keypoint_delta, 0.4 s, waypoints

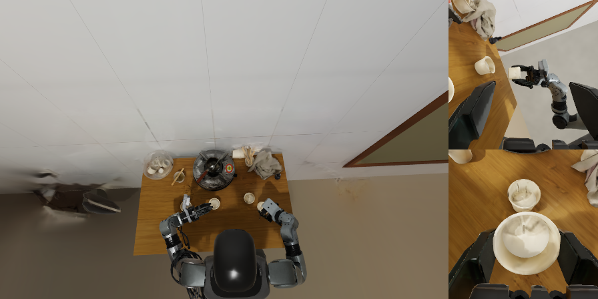R 180 1078 196, -51 71 49, 67 -3 74, 53. L -71 995 184, 92 0 40, 15 -93 -34, 82. Camera 1166, -1 91 42, 100 1 0

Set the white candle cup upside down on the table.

R457511478468406550428399515 L532525515484464489526471471
